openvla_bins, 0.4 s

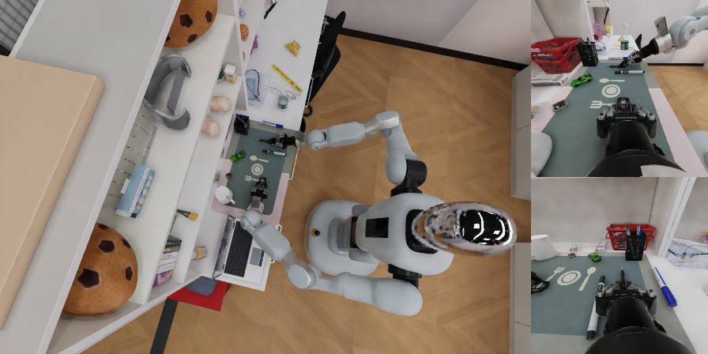R 19 -209 1525, -86 -5 51, 20 -95 23, 14. L -19 31 1468, 16 -62 77, 98 20 -4, 37. Camera 1447, 1 -23 -97

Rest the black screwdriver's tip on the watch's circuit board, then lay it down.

128 128 128 128 128 128 95 128 127 128 128 128 128 145
